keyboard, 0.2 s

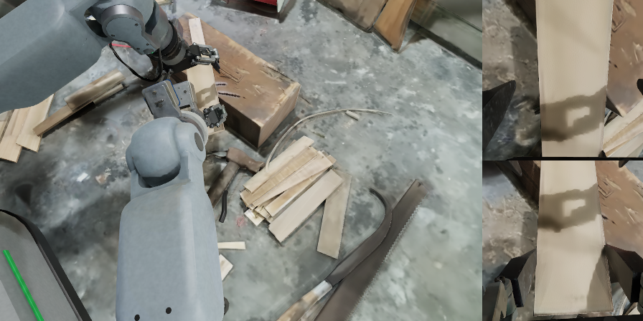R -76 606 375, 9 74 66, 93 -30 21, 64. L -94 599 462, 28 94 21, 93 -32 19, 101. Camera 793, 0 92 40, 100 0 0

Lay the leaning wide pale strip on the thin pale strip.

R> r1 w1 x41 L> d2 r1
